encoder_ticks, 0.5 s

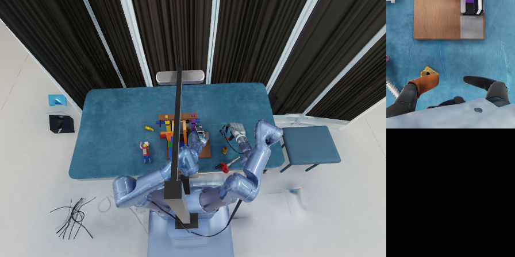R joints 65 -63 -25 -117 -33 76 3, 395 -257 135, 3 47 -88, 100 0 3, 34, tips 2 100 114, -8 129 135, -13 79 74, -29 85 66, -47 88 59. L joints -157 -112 54 -63 -36 -31 -222, 440 -15 150, 89 45 0, 0 0 -100, 36, tips -1 99 116, 14 133 135, 23 76 91, 36 82 75, 55 87 71. Camera -157 -29 1265, 47 -2 -88, -5 -100 -1
2792,1329,1763,714,1674,2907,2086,34,2,100,114,-8,129,135,-13,79,74,-29,85,66,-47,88,59,265,769,2665,1337,1637,1696,-479,36,-1,99,116,14,133,135,23,76,91,36,82,75,55,87,71

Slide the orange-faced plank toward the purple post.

2792,1329,1763,714,1674,2907,2086,39,2,100,113,-8,128,135,-13,79,74,-29,85,66,-47,88,59,264,756,2676,1376,1643,1671,-503,0,-1,99,117,14,132,135,23,76,91,36,82,76,55,87,71
